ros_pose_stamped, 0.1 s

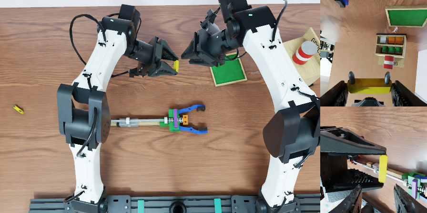R 408 -26 221, 3 69 -72, -9 -71 -69, 32. L 408 16 180, -13 -84 -52, 99 -7 -12, 41. Camera 22 31 905, 33 3 -94, 0 -100 -4
right_pose: {position: {x: 0.4085, y: -0.0260, z: 0.2207}, orientation: {x: -0.926, y: 0.048, z: 0.003, w: 0.375}}
right_gripper: {position: 0.0325}
left_pose: {position: {x: 0.4078, y: 0.0162, z: 0.1796}, orientation: {x: 0.619, y: 0.615, z: -0.391, w: 0.291}}
left_gripper: {position: 0.0415}

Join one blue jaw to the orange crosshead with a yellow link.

right_pose: {position: {x: 0.4039, y: -0.0111, z: 0.1943}, orientation: {x: -0.929, y: 0.059, z: 0.032, w: 0.365}}
right_gripper: {position: 0.0323}
left_gripper: {position: 0.0000}
